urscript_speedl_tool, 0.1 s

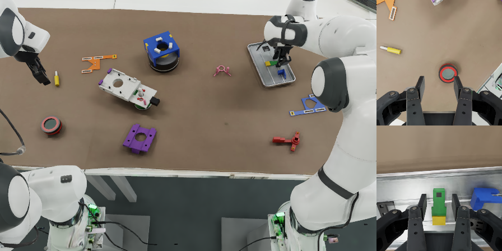R 406 1009 815, 1 100 1, 17 1 -99, 42. L -452 785 561, 0 100 0, 50 0 -86, 48. Camera 1031, 2 90 44, 100 -2 0

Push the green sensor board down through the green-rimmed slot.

speedl(in_tool([-0.004, -0.004, 0.001, 0.00, 0.00, 0.00]), a=5) # right
rq_move(134) # right
speedl(in_tool([0.000, 0.000, 0.000, 0.00, 0.00, 0.00]), a=5) # left
rq_move(116) # left
